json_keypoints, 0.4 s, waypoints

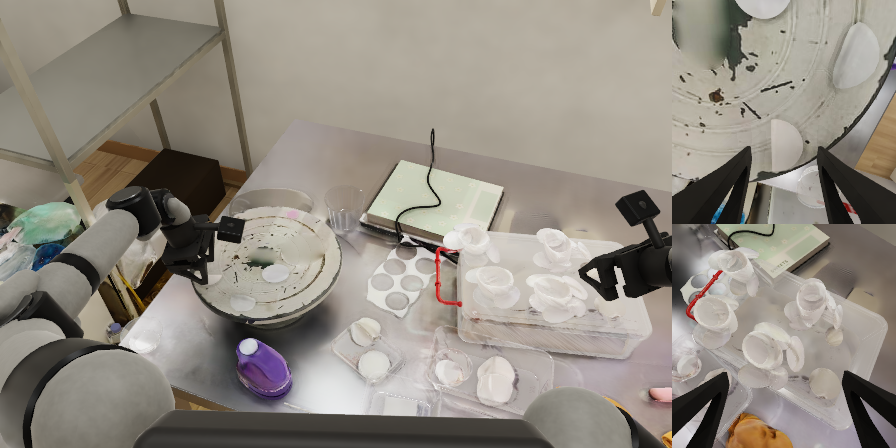R 487 -400 254, 64 29 -71, 42 -91 1, 90. L 550 286 155, 1 -21 -98, -100 -1 -1, 52. Camera -92 -7 906, 71 5 -70, 4 -100 -3
{"right": {"points": [410.1, -435.1, 339.2, 464.1, -350.6, 253.5, 509.9, -450.2, 254.3]}, "left": {"points": [548.0, 310.2, 272.7, 513.5, 285.3, 154.8, 585.6, 285.7, 155.7]}}

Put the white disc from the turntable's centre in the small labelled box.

{"right": {"points": [410.7, -435.5, 341.0, 465.0, -351.2, 255.3, 510.9, -450.8, 256.5]}, "left": {"points": [547.2, 309.3, 263.2, 512.8, 283.9, 145.5, 584.3, 284.5, 146.2]}}
